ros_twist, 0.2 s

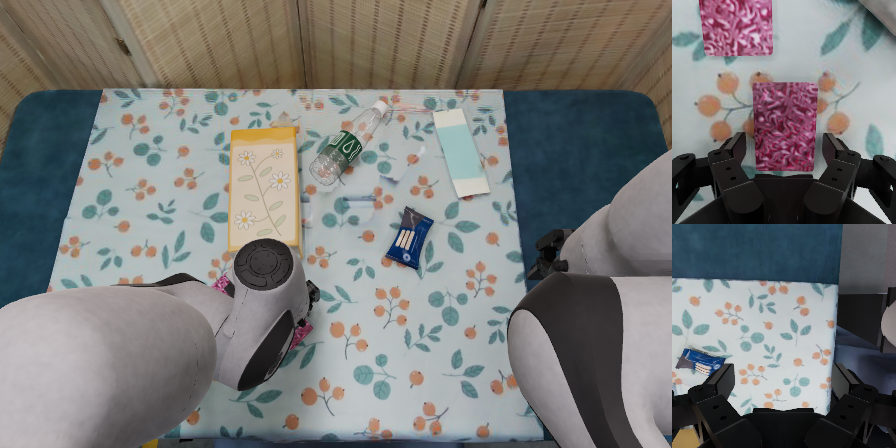R 330 -253 302, -2 0 -100, -100 1 2, 85. L 377 81 18, -1 1 -100, 71 -70 -2, 69. Camera 201 -12 870, 40 1 -92, -1 -100 -1

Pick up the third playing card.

right_twist: {linear: {x: 0.000, y: 0.000, z: 0.000}, angular: {x: 0.00, y: 0.00, z: 0.00}}
right_gripper: {position: 0.085}
left_twist: {linear: {x: 0.033, y: 0.089, z: 0.084}, angular: {x: 0.00, y: 0.00, z: 0.00}}
left_gripper: {position: 0.079}
